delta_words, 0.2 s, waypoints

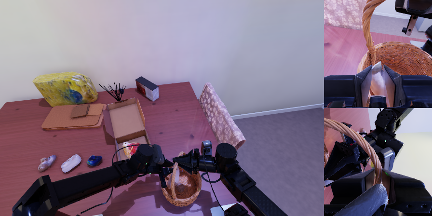R 38 560 257, -98 11 17, -9 -99 8, 13. L 36 668 276, 85 50 17, 25 -10 -96, 20. Camera 801, -2 72 69, 100 3 0

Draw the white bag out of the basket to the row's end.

R right 1 down 2 away 3 tipnear 1 cw 1 tipright 1 close 13 L left 11 up 36 away 3 tipnear 4 tipright 7 close 7
